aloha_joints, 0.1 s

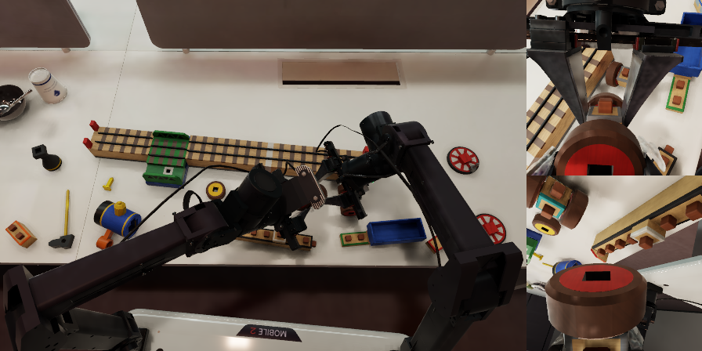R joints 16 108 97 -75 -48 72, 320 -78 173, -19 72 -66, -85 -46 -25, 31. L joints -52 85 72 -23 -4 18, 288 -43 217, 50 -61 -62, -85 -47 -23, 51. Camera 15 5 878, 43 4 -90, 8 -100 0
[-0.915, 1.490, 1.263, -0.410, -0.061, 0.312, 0.58, 0.284, 1.894, 1.686, -1.308, -0.842, 1.256, 0.35]

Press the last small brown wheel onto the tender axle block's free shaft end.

[-0.912, 1.511, 1.256, -0.387, -0.070, 0.302, 0.12, 0.284, 1.894, 1.686, -1.308, -0.842, 1.256, 0.00]
